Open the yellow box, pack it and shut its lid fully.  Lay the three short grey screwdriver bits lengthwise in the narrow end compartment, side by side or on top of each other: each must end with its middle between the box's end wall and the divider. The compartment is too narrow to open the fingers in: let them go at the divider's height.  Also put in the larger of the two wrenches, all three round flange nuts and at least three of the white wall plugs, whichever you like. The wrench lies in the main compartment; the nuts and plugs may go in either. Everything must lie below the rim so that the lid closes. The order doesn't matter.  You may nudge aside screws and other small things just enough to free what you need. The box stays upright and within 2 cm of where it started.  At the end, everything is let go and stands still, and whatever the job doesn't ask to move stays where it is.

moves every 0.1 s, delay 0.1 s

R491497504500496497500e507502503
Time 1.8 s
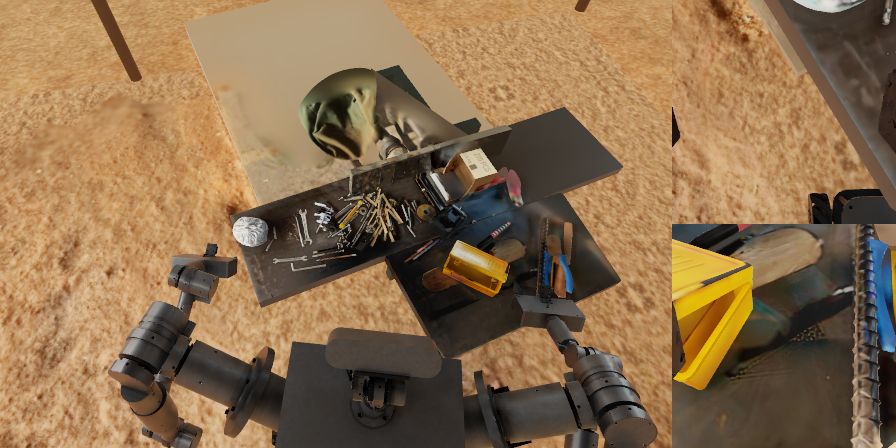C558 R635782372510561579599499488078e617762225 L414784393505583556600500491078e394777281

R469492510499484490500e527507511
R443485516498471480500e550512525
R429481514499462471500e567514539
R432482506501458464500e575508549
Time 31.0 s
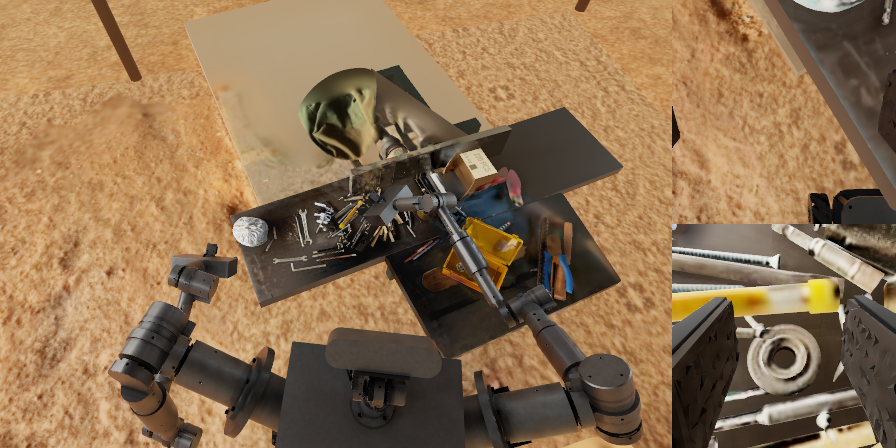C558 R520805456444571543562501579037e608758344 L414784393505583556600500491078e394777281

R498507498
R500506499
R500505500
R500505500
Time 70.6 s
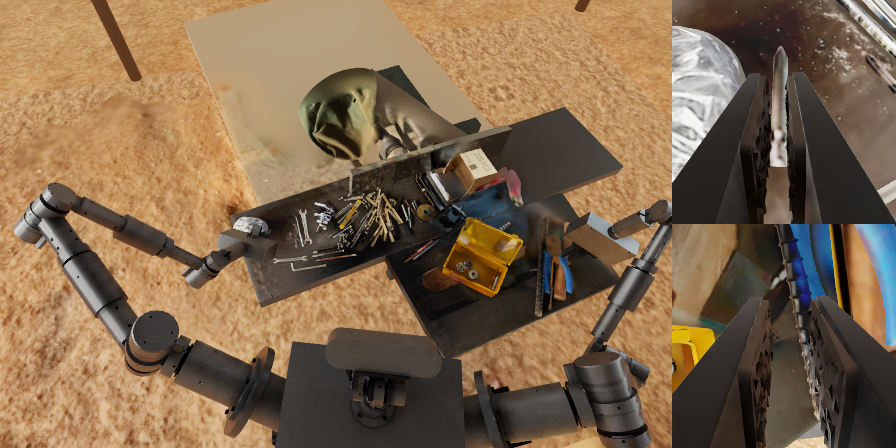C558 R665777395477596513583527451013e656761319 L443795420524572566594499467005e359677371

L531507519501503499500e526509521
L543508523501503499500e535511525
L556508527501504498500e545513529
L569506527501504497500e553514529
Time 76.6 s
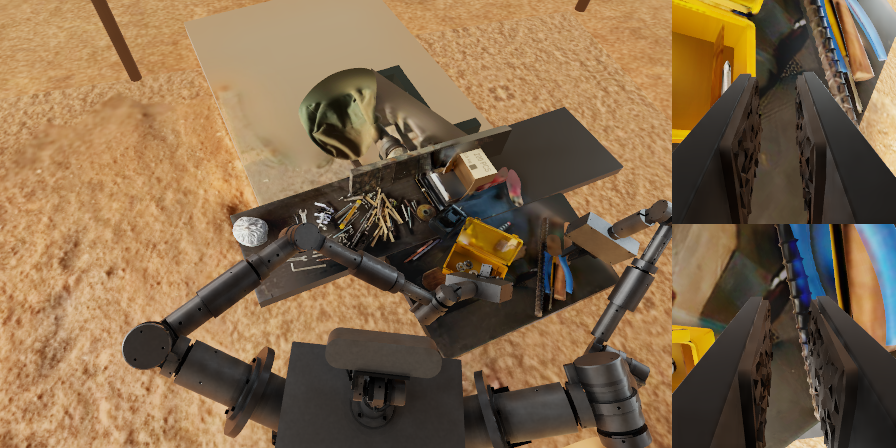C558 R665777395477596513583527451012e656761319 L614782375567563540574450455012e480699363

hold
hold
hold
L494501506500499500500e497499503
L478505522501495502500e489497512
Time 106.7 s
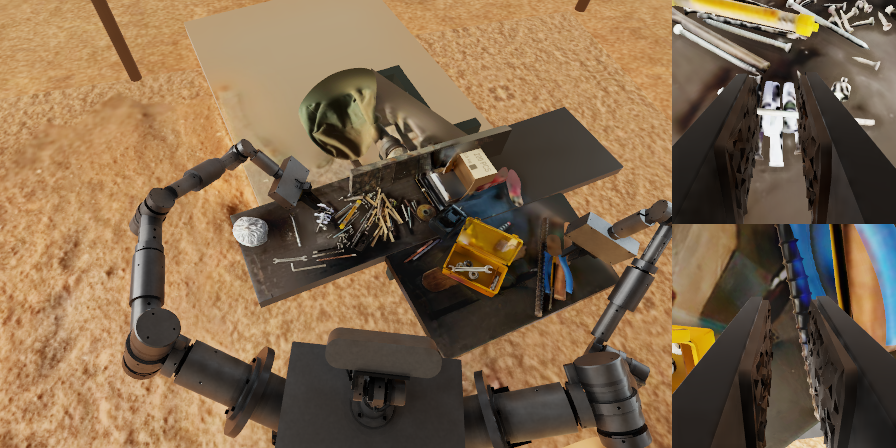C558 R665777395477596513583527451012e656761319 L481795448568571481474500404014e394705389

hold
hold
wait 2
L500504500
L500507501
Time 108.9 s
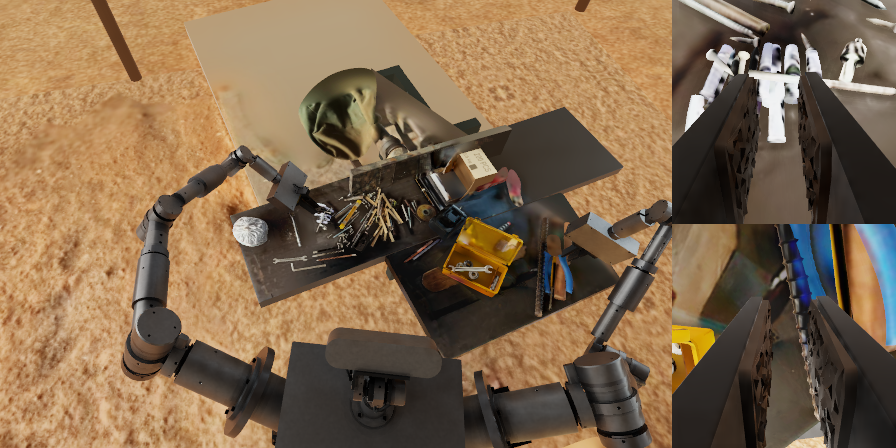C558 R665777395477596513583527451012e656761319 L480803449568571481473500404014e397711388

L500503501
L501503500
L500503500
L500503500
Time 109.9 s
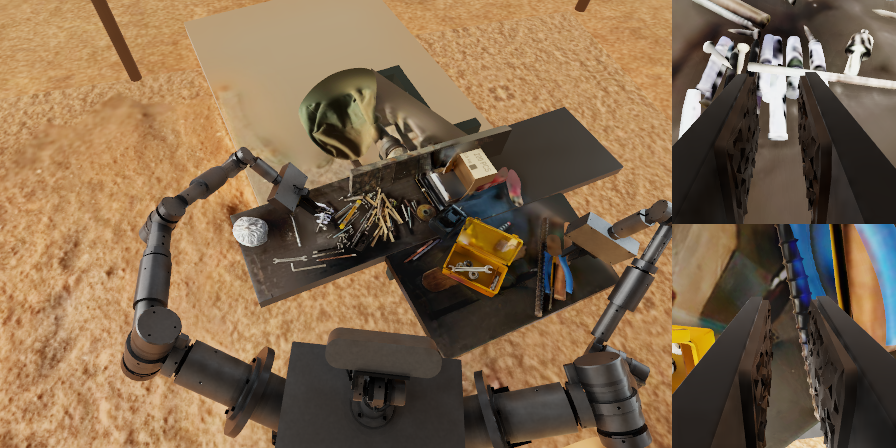C558 R665777395477596513583527451012e656761319 L480805450568571481473500404014e398713388

L500507499
L503505499
L505503499
L506502498
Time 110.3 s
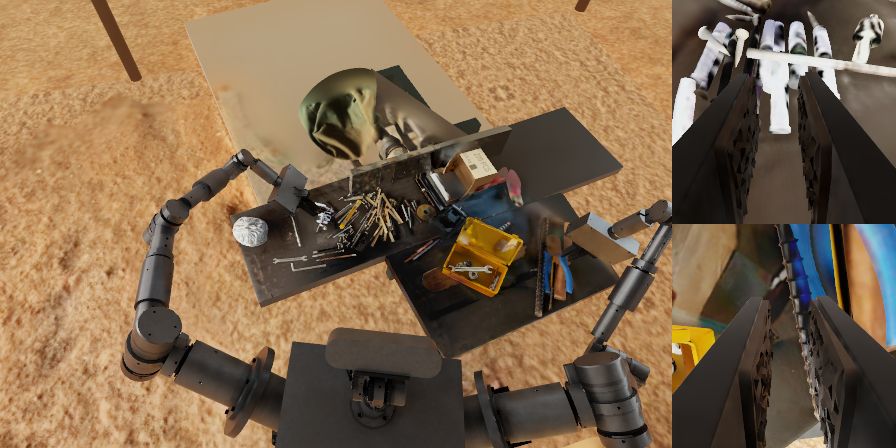C558 R665777395477596513583527451012e656761319 L480807450568571481473500404014e400715388

L505503499
L503504499
L502503498
hold
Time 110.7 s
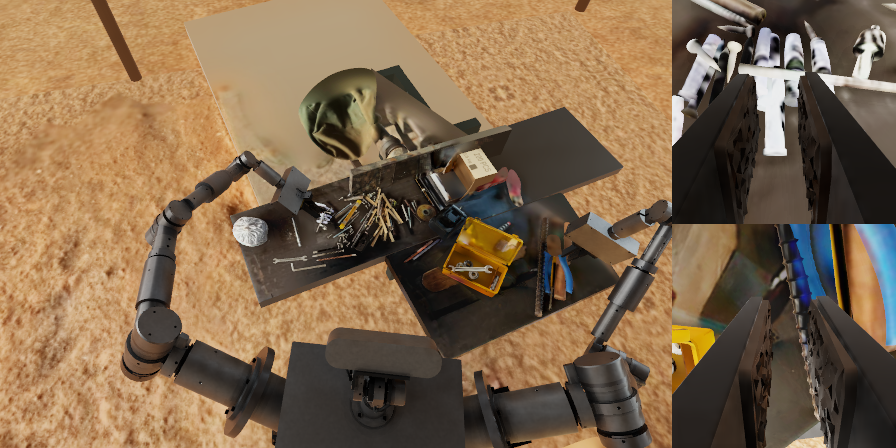C558 R665777395477596513583527451012e656761319 L482808448568570480473500404014e401716388

L500500500500500500491
L500500500500500500491
hold
hold
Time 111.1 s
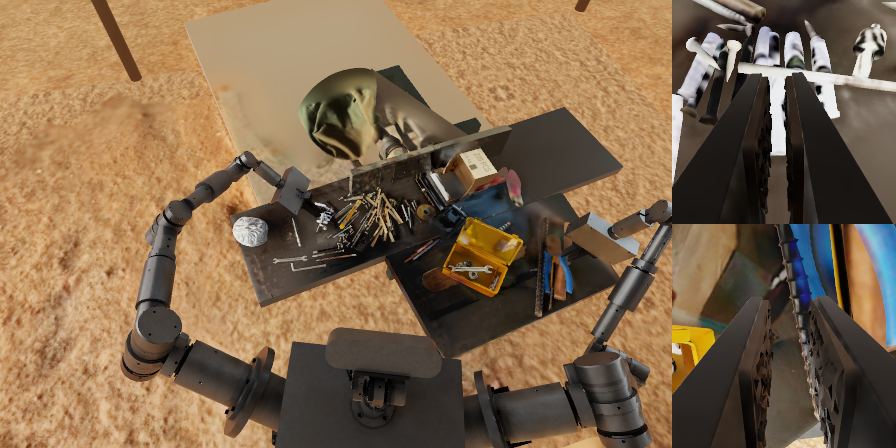C558 R665777395477596513583527451012e656761319 L482808448568570480473500404004e401716388

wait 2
L495499502500500500506
L490498503
L491494502
L493490502
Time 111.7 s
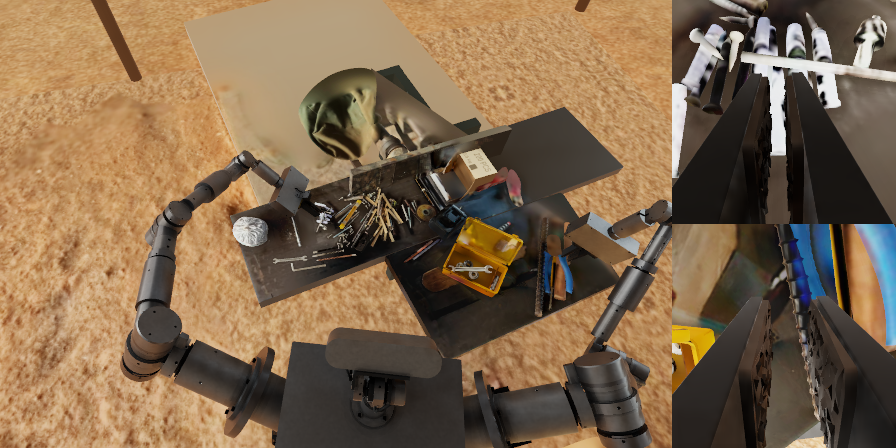C558 R665777395477596513583527451012e656761319 L481808449568570481473500404004e401716388

L496488502
L499486501
L500486500
L500486501
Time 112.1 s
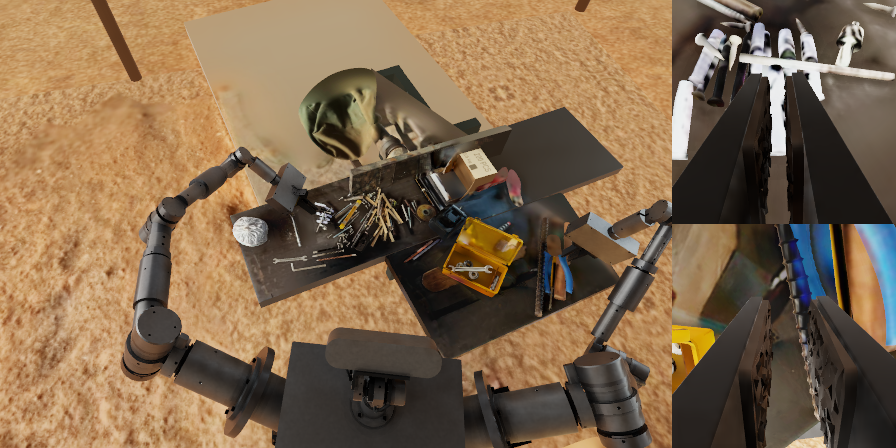C558 R665777395477596513583527451012e656761319 L479804449568571480472499404004e398713388

L500486501
L500485501
L500485500
L500485501
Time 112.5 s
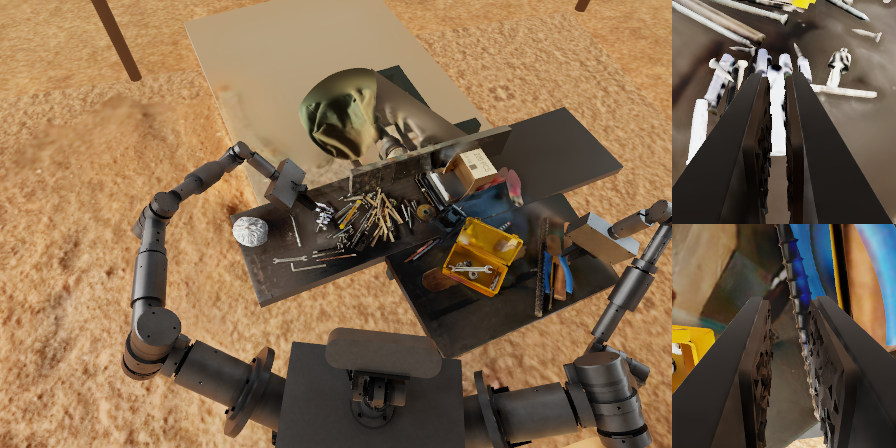C558 R665777395477596513583527451012e656761319 L479798449568571480472499404004e395708389

L500486501
L500486501
L500486500
L500486500
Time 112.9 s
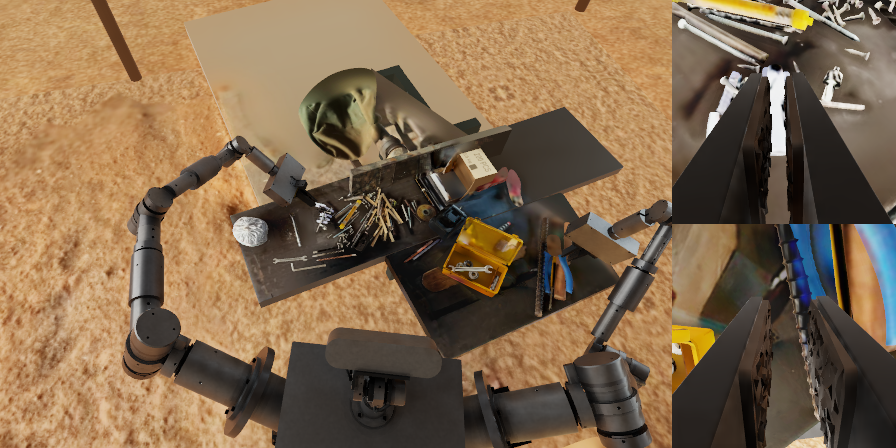C558 R665777395477596513583527451012e656761319 L478792449568571480472499404004e393704389

L500491501
L500497501
hold
hold
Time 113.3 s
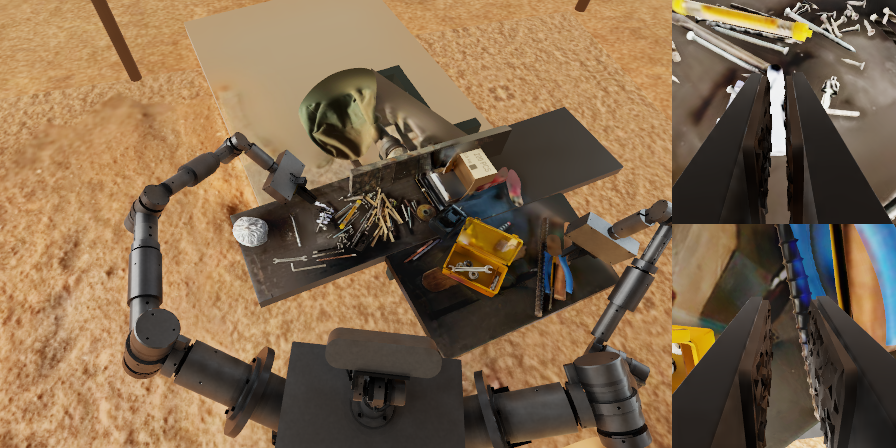C558 R665777395477596513583527451012e656761319 L479789449568571480472499404004e393702389

L509502499e506502501
L533507498500498501500e518504504
L563512495500496502500e532507506
L594515486500495502500e549510507
L614515477500494501500e560510505
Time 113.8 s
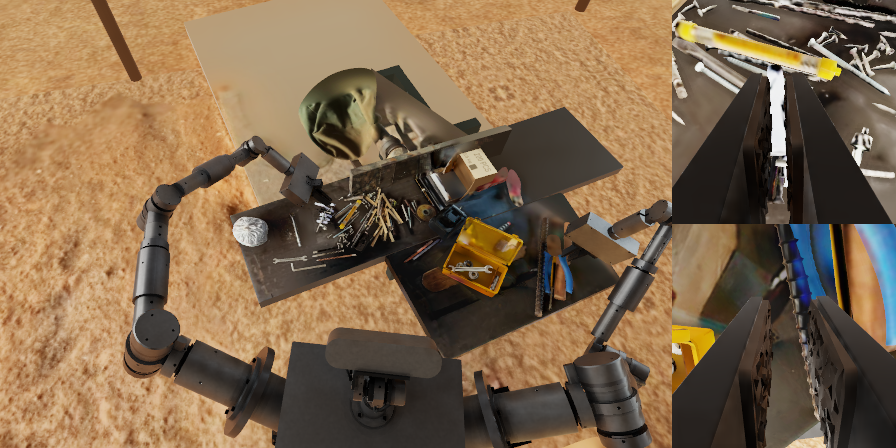C558 R665777395477596513583527451012e656761319 L496793449567572484478499402004e402704390

L625512466501494500500e567509500
L634507451501493498500e572508495
L628502441501493496500e569507489
L621498431501494495500e568506483
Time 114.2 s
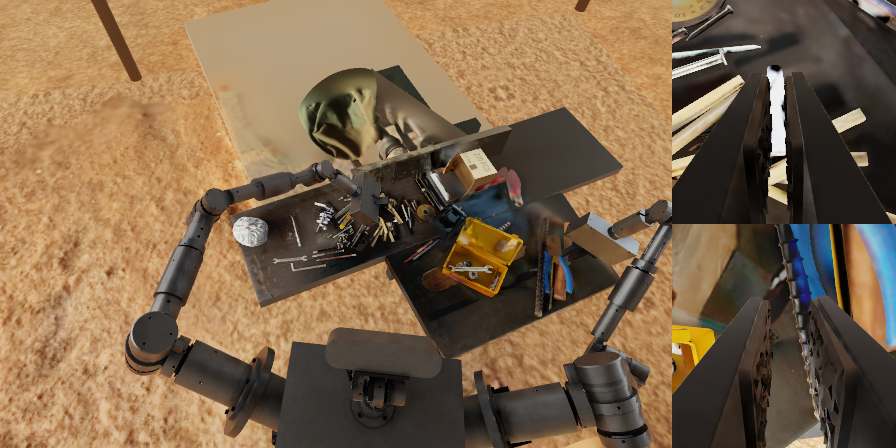C558 R665777395477596513583527451012e656761319 L549797433570571492490499400004e429708389

L603495430500495494500e559505480
L585493432499496494500e550504480
L561493444499497495500e537502483
L535495465500499497500e522501489
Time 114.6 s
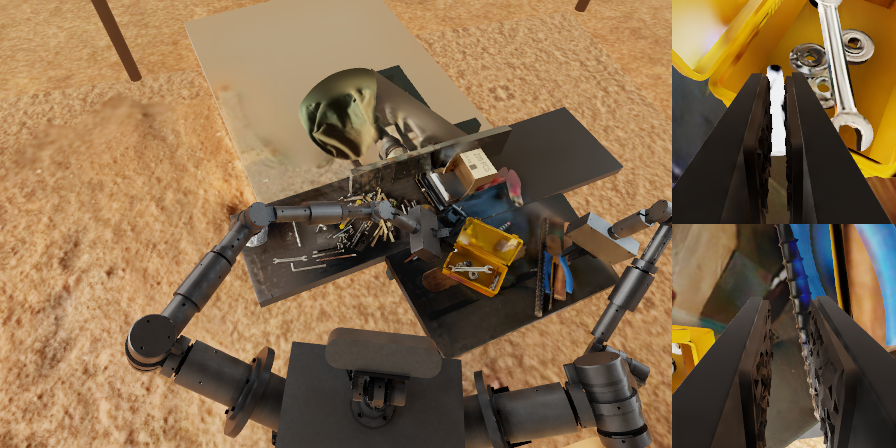C558 R665777395477596513583527451012e656761319 L590796404575566497498498400004e452710382

L513498487e509501495
L503500498
hold
hold
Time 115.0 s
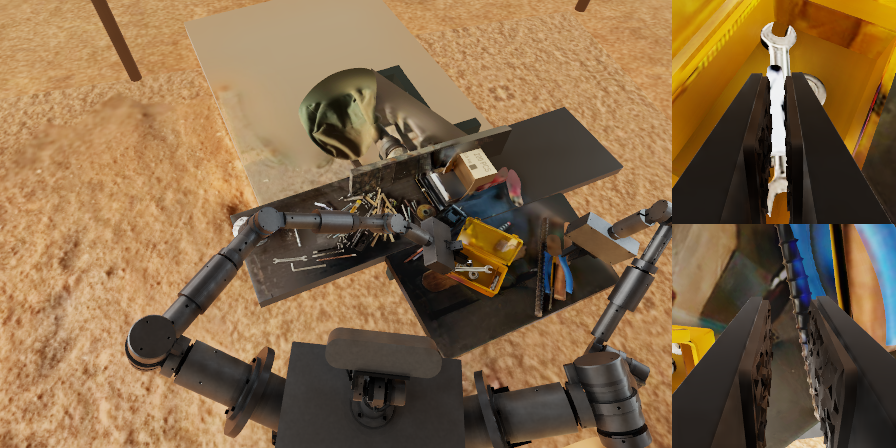C558 R665777395477596513583527451012e656761319 L596795397576565497498498400004e457710380

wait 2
L500505501
L501510502
L502513503
L502514502
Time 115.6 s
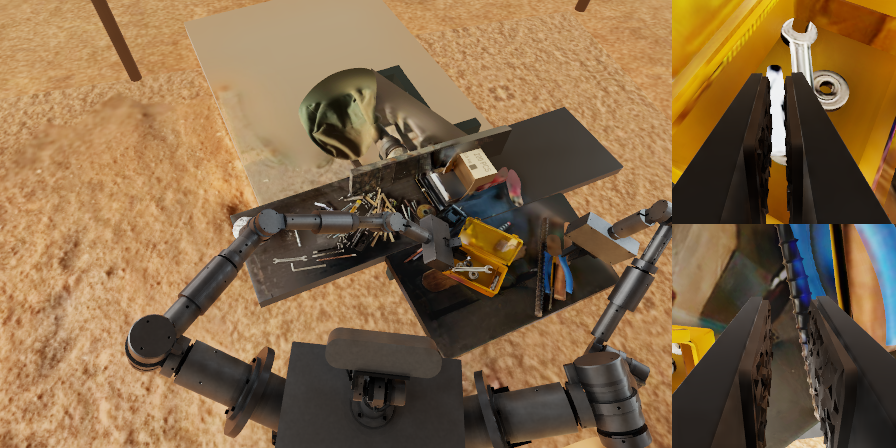C558 R665777395477596513583527451012e656761319 L596797401576565499499500400004e457712379

L501514501
L501513502
L501508500
L500502499
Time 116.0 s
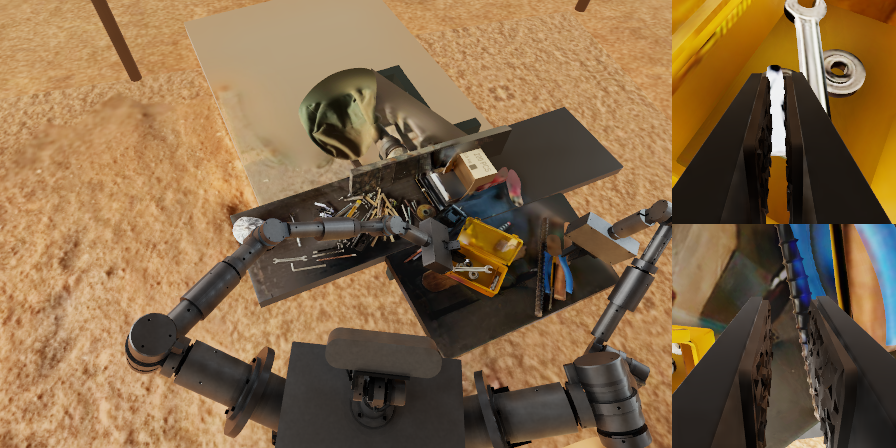C558 R665777395477596513583527451012e656761319 L596802401576565499499499400004e459717376

L500500499500500500514
L501500500500500500511
hold
hold
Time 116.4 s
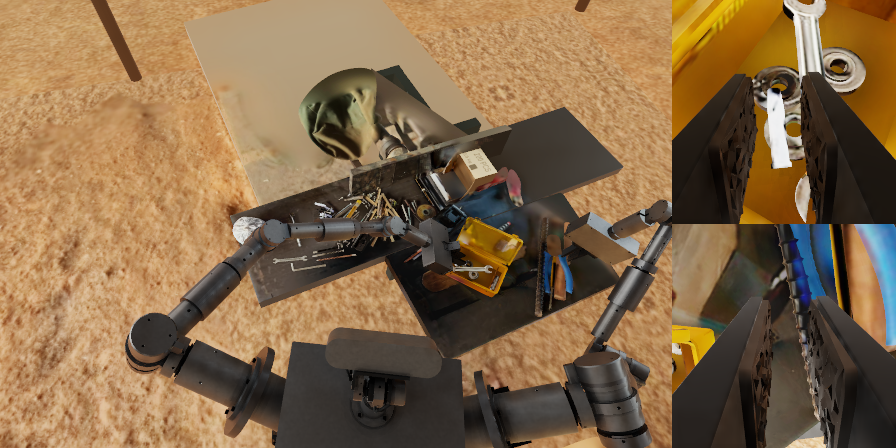C558 R665777395477596513583527451012e656761319 L597803401576565499499499400016e459718376

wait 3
L500495500
L500490500
L500487500500500500505
L500487500500500500505
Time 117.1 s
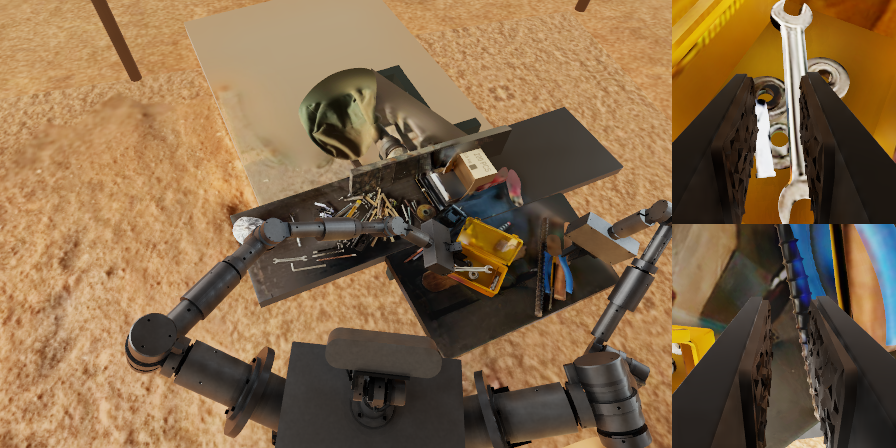C558 R665777395477596513583527451012e656761319 L597800399576565497498498400017e459716377

L500487501
L500488501
L500487501
L500487501
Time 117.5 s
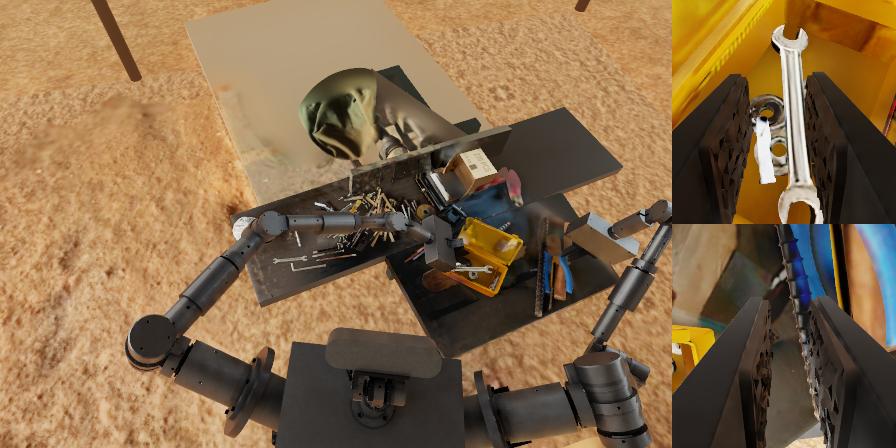C558 R665777395477596513583527451012e656761319 L597795399576565497498498400020e458712378

L500487501
L500488501
L500488501
L500487500
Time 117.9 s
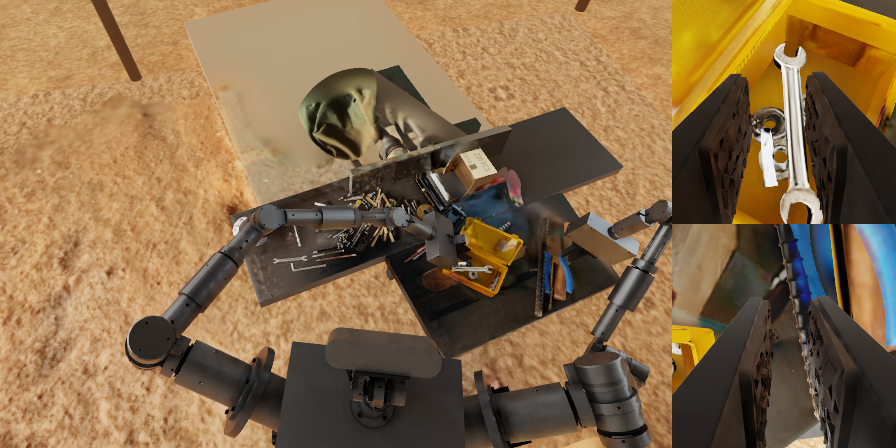C558 R665777395477596513583527451012e656761319 L597790399576565497498498400020e457707380

L500492501
L500497501
hold
hold
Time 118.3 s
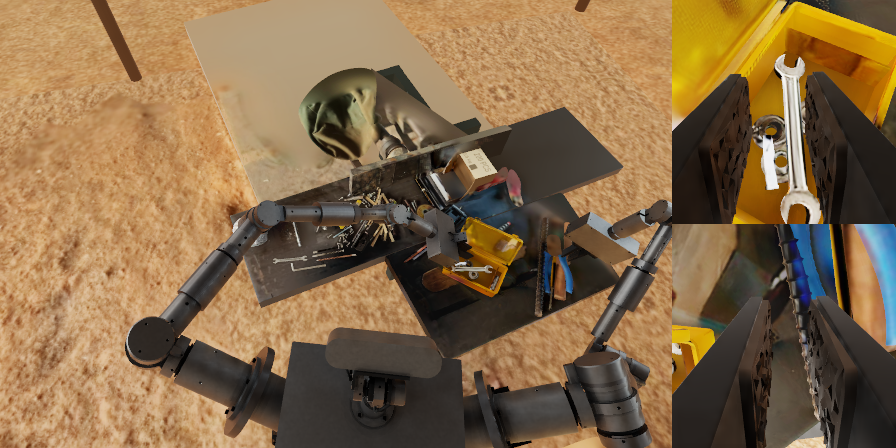C558 R665777395477596513583527451012e656761319 L597787399576565497498498400020e456705381

L494500508e496500502
L475500528501501502500e484500508
L449499553502502504500e467500515
L422498575503503505500e450500520
L396498585502503506500e438500520
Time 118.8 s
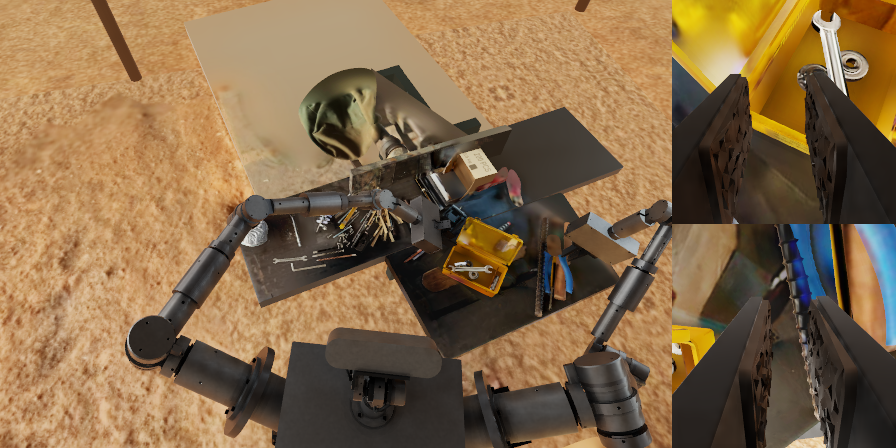C558 R665777395477596513583527451012e656761319 L582787414573568496495500400020e447705385

L377499581501503506500e430499516
L361498576501504506500e424498511
L355497562500504506500e426497505
L360495545500503506500e430495499
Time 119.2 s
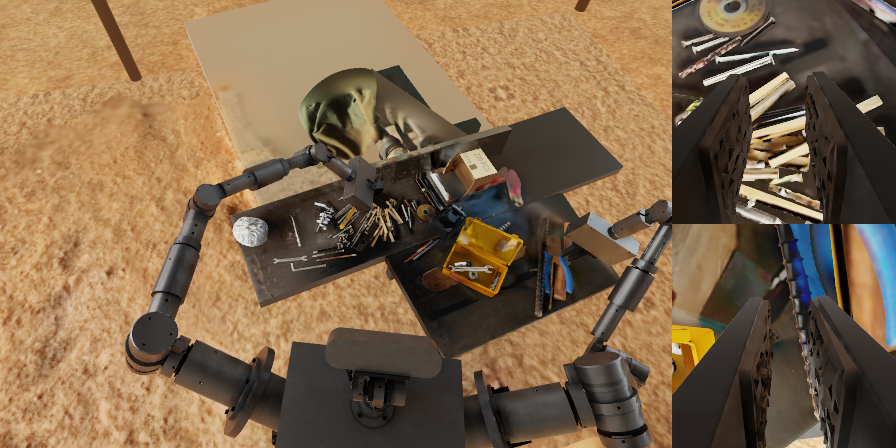C558 R665777395477596513583527451012e656761319 L530786447567574493487503401020e419704391

L376494529500503505500e440494495
L404493517499502503500e455495493
L440494510e472497495
L478498502e490499498
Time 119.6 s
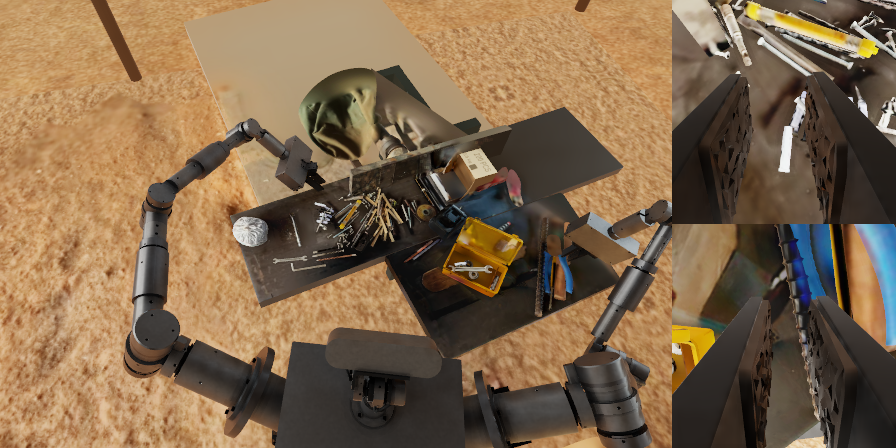C558 R665777395477596513583527451012e656761319 L483783460562578492484502401020e396702390

L496500500
hold
hold
hold
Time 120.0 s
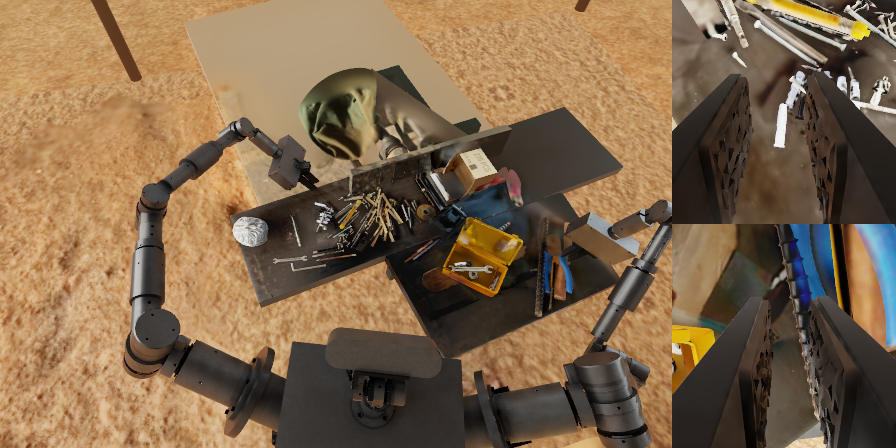C558 R665777395477596513583527451012e656761319 L480783460562578491484502401020e394702389

hold
L501505500500501501500
L502511500501502501500
L503514499501502501500
L502514500501502501500
L502515500
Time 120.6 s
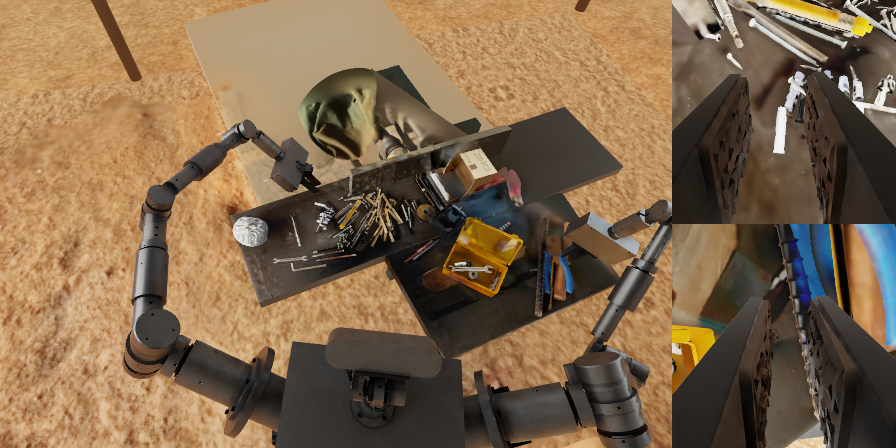C558 R665777395477596513583527451012e656761319 L481786460561578490481502402020e396704390

L502515499500502501500
L502514499
L502513500501502501500
L501508500
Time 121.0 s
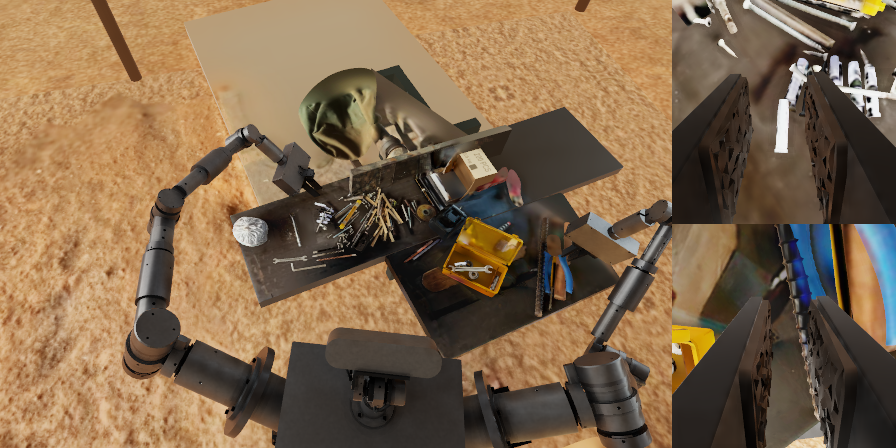C558 R665777395477596513583527451012e656761319 L482792460560579490479503402020e400707390

L501507499
L502509500
L501509500
L501509499
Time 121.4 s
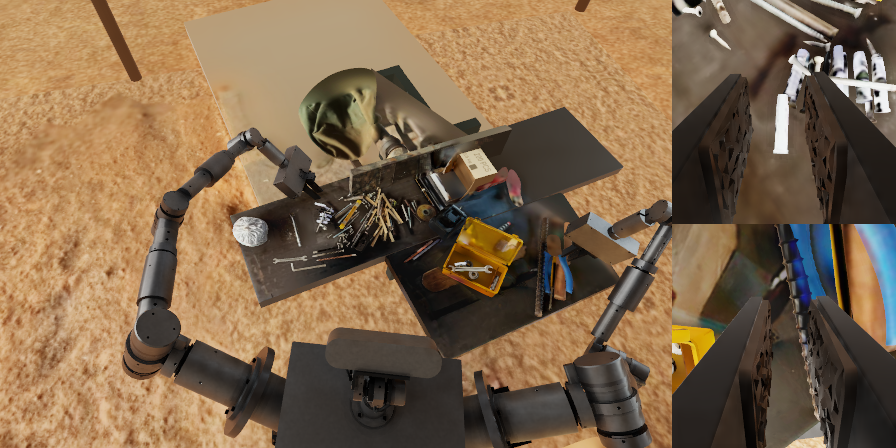C558 R665777395477596513583527451012e656761319 L482796460560580489478504403020e402710390

L501508500
L501508500
L501506499
L501506499
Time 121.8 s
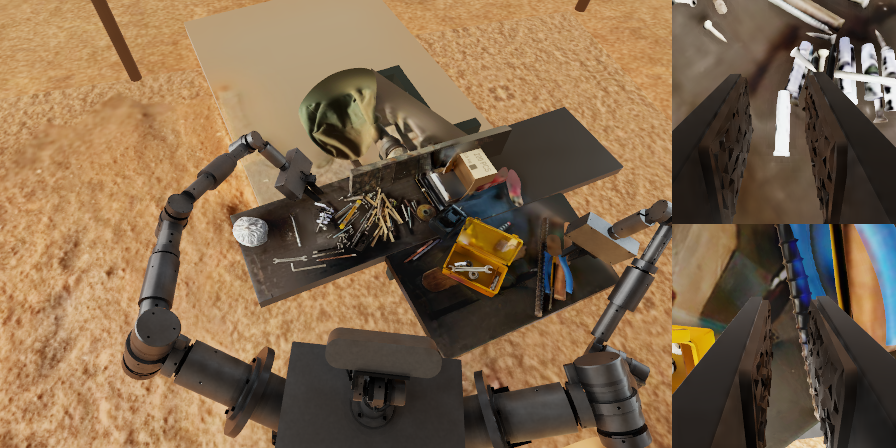C558 R665777395477596513583527451012e656761319 L483799460560580489478504403020e404712389

L501506500
L501505500
L501504500
L501504500
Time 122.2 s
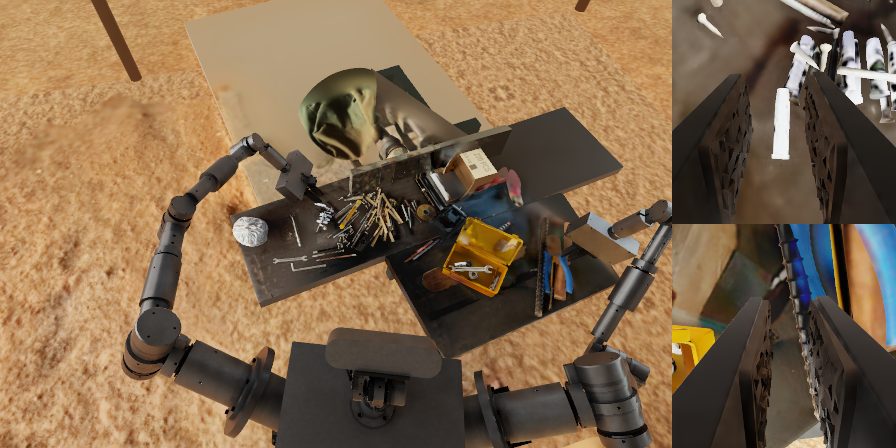C558 R665777395477596513583527451012e656761319 L483801460560580490478504403020e405713389

L500504500
L500503500
L500503500
L500503500
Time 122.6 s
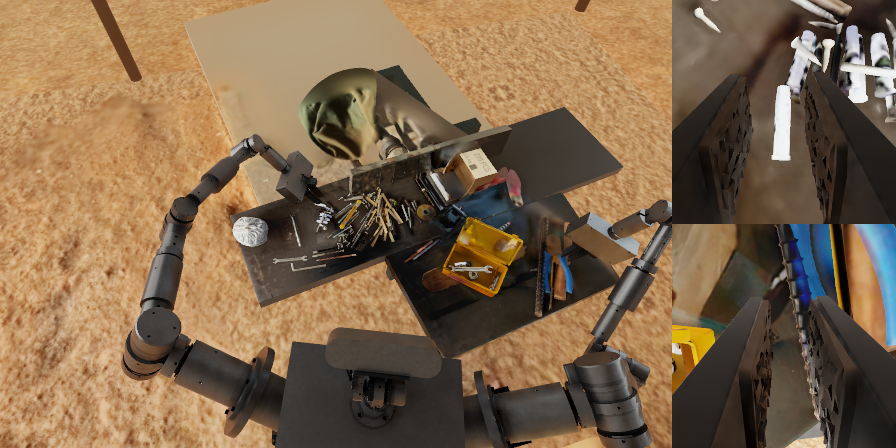C558 R665777395477596513583527451012e656761319 L483803460560580490478504403020e406715389

L501503500
L501503500
L501503500
L500503499
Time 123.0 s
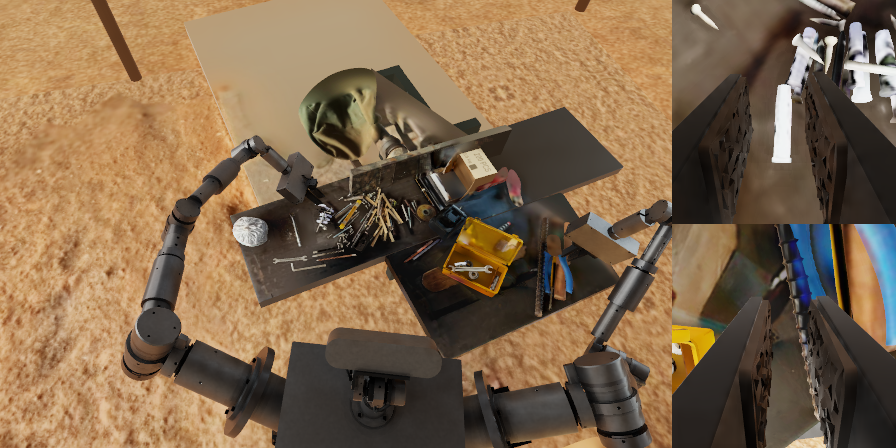C558 R665777395477596513583527451012e656761319 L483804460560580490478504403020e407716389

L500503499
L500503500
L500503500
L500503500
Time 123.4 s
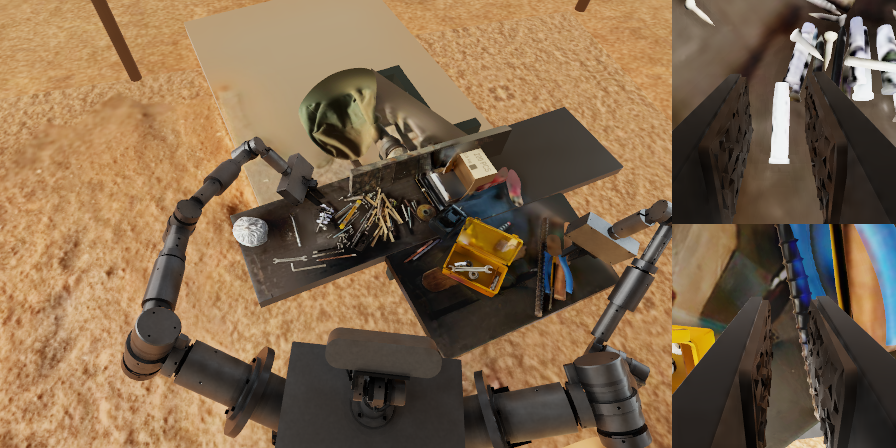C558 R665777395477596513583527451012e656761319 L483805460560580489478504403020e408716388

hold
hold
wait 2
L499504501
L499508502
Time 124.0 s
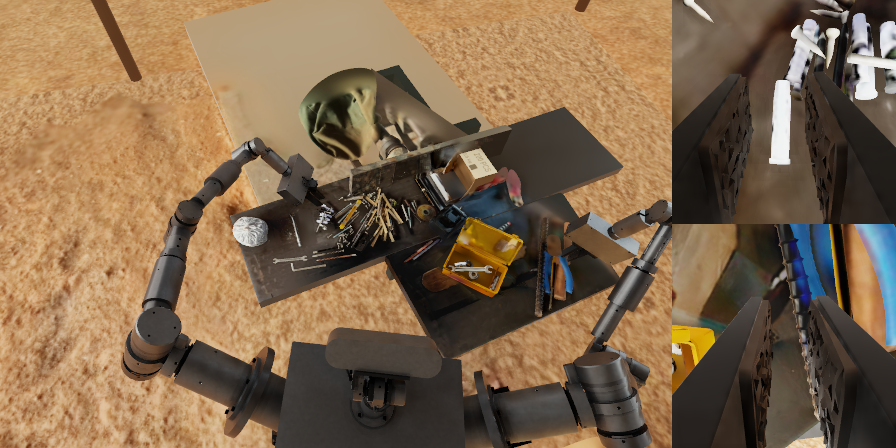C558 R665777395477596513583527451012e656761319 L483806460560580490478504403020e408717388

L499508500
L500506499
L500505500
L500505500
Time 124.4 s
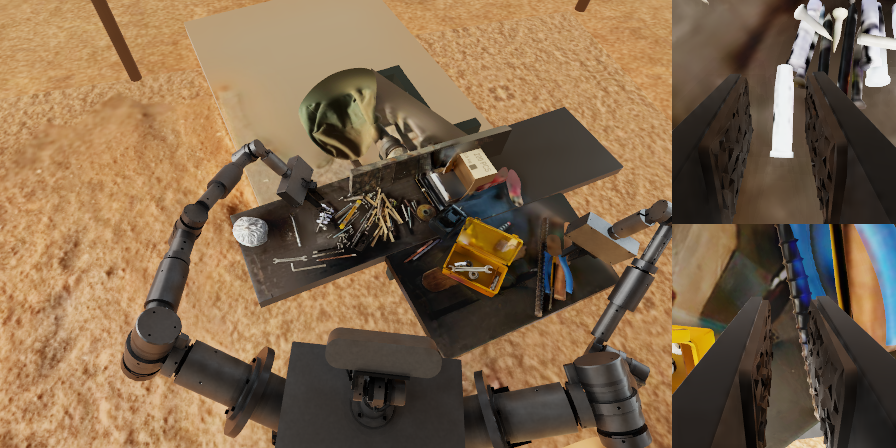C558 R665777395477596513583527451012e656761319 L483809460560580490478504403020e411720388

L500503499
hold
L500500500500500500485
L500501500500500500485
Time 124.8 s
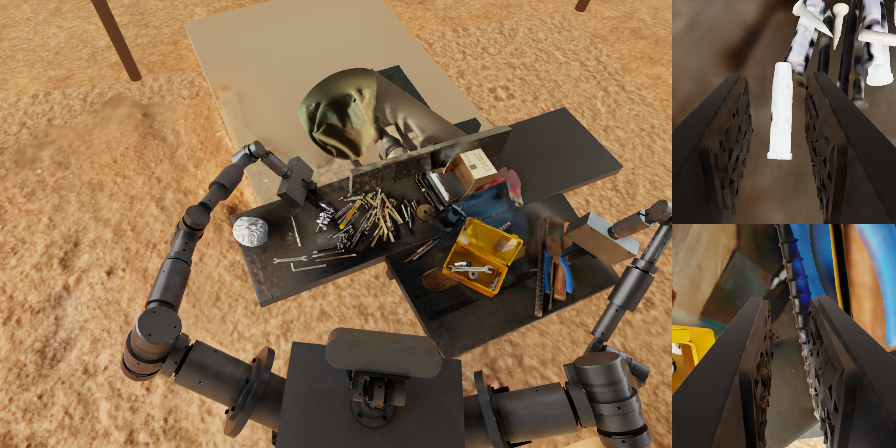C558 R665777395477596513583527451012e656761319 L483809460560579489478504403014e412721387

hold
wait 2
L499494501
L498489501
L498486500
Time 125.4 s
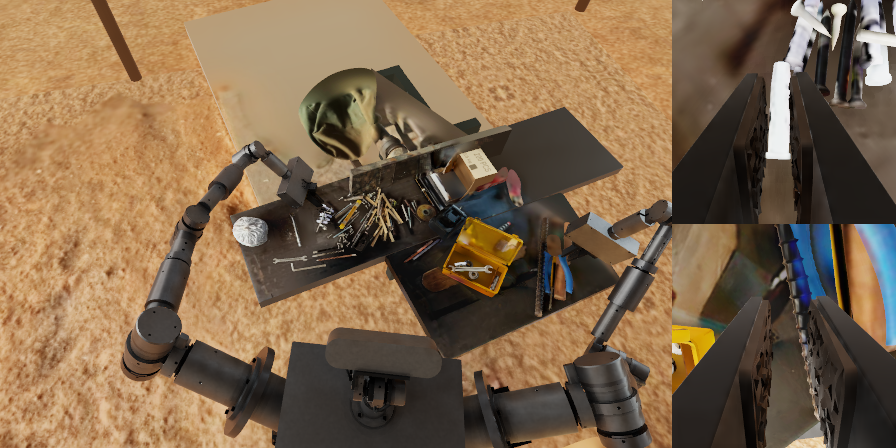C558 R665777395477596513583527451012e656761319 L483809459560580489477503403008e411720388

L498485501
L499486502
L499487501
L500486500
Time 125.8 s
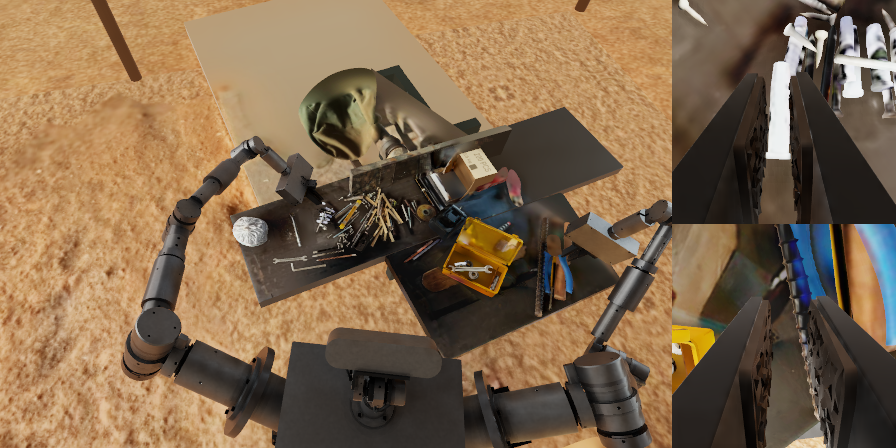C558 R665777395477596513583527451012e656761319 L483804459559580488477503403008e407715389

L500485501
L500485501
L500486501
L500486501
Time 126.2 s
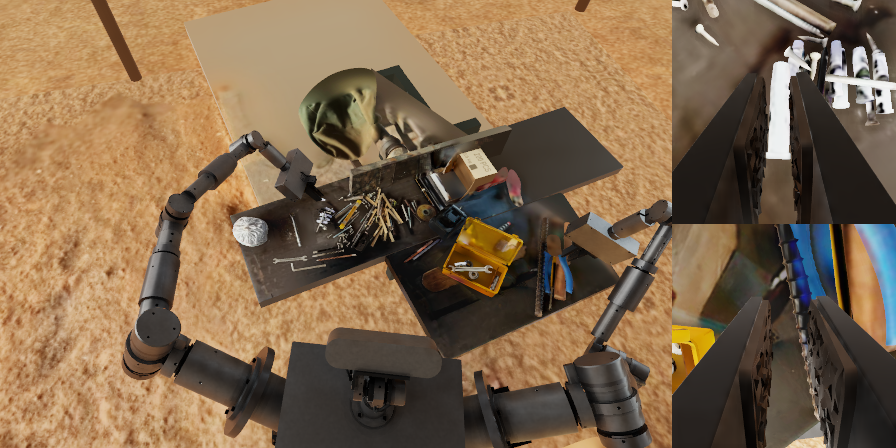C558 R665777395477596513583527451012e656761319 L483798459559580488477503403008e404711389

L500486501
L500485501
L500485501
L500491501
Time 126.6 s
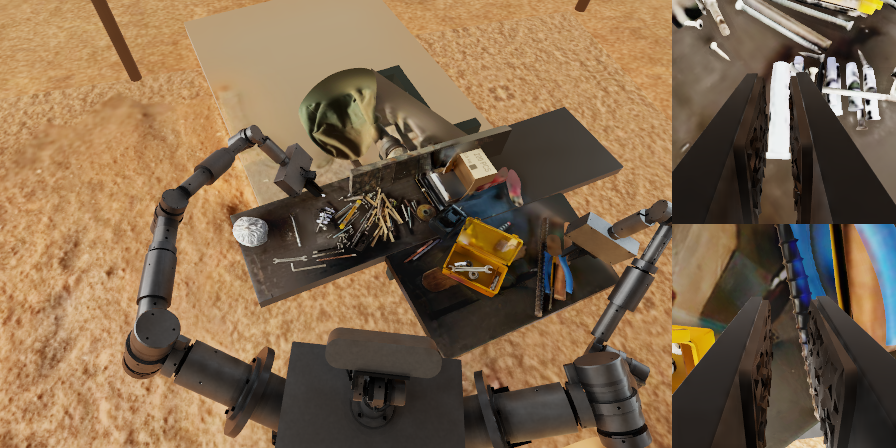C558 R665777395477596513583527451012e656761319 L483792459559580488477503403008e402708390

L500497500
hold
hold
hold
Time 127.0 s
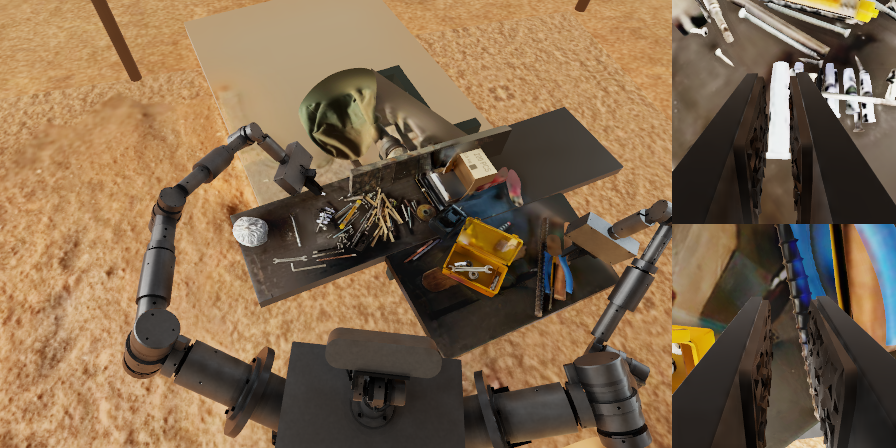C558 R665777395477596513583527451012e656761319 L483791459559580488477503403008e402706390

hold
L512500499499499500500e507500501
L545500495498498499500e526500503
L587497486498497499500e549498504
L624495472497496499500e570496501
L645492458498495499500e585492494
